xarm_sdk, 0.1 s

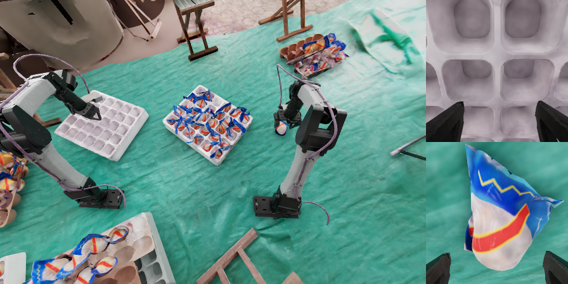R 389 -471 48, -20 0 -98, -1 -100 0, 73. L 382 511 109, 0 0 -100, -35 -94 0, 58. Camera -20 -137 788, 38 4 -92, 5 -100 -2
right.set_servo_cartesian([388.7, -470.6, 48.4, -179.9, 11.5, -0.4])
right.set_gripper_position(692)
left.set_servo_cartesian([382.4, 511.3, 108.9, 179.7, 0.0, -20.5])
left.set_gripper_position(553)

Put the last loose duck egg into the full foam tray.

right.set_servo_cartesian([392.6, -471.5, 26.6, -180.2, 10.0, -3.5])
right.set_gripper_position(702)
left.set_servo_cartesian([382.5, 511.3, 108.8, 179.7, 0.0, -20.5])
